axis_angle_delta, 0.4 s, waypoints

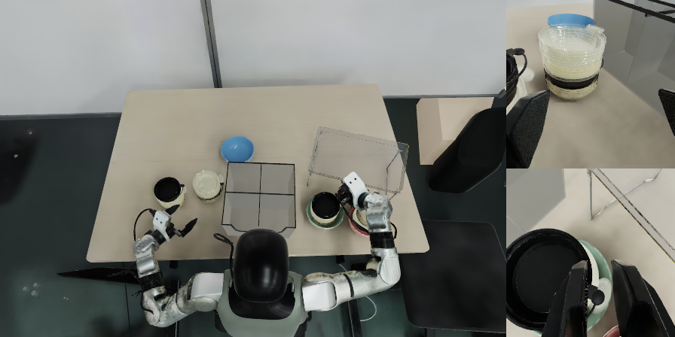R 335 -248 147, 55 46 -69, 65 -76 1, 18. L 256 261 110, 79 -59 -18, -58 -80 11, 82. Camera -122 11 1078, 50 3 -86, 5 -100 -1

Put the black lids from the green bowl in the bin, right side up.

right position: -0.2 0.6 -2.8; rotation: -0.27 0.80 -0.54 2.0; gripper: 1.8
left position: 0.0 -2.5 2.4; rotation: -0.34 0.42 -0.84 5.9
